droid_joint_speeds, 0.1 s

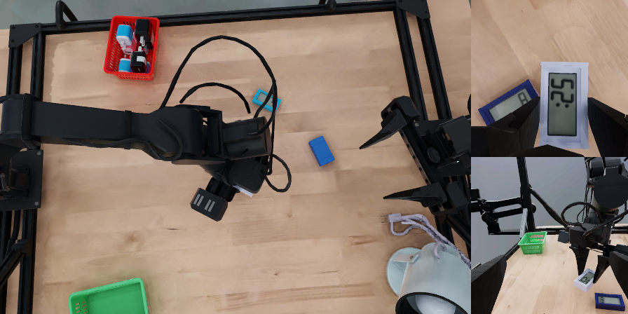R joints 16 1 2 1 -1 3, -59 -226 220, -25 97 2, 96 26 -8, 80. L joints 1 121 90 -39 12 29, -36 -15 62, -22 -33 -92, -85 52 1, 34. Camera -129 1 722, 21 -2 -98, -8 -100 0

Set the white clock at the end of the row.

[0.00, 0.00, 0.00, 0.00, 0.00, 0.00, 0.00, 0.06, -0.68, -0.99, 0.41, -0.22, -0.57, 1.00]
